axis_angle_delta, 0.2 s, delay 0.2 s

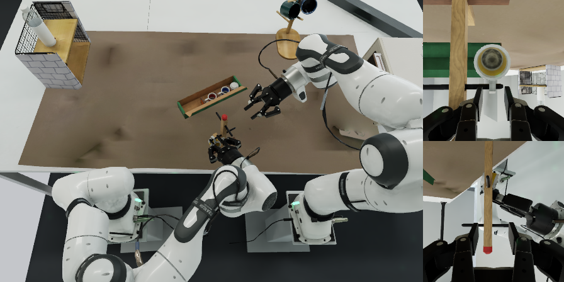R 287 -120 235, -48 78 -40, -85 -53 0, 42. L 208 11 154, 77 48 -42, -53 85 0, 30. Camera -203 21 1079, 40 0 -92, 1 -100 0

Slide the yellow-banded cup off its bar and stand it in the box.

right position: -1.8 5.0 -2.0; rotation: -0.81 -0.15 -0.57 1.8; gripper: 4.2
left position: 0.2 0.0 -0.5; rotation: -0.42 0.57 -0.70 1.7; gripper: 3.0
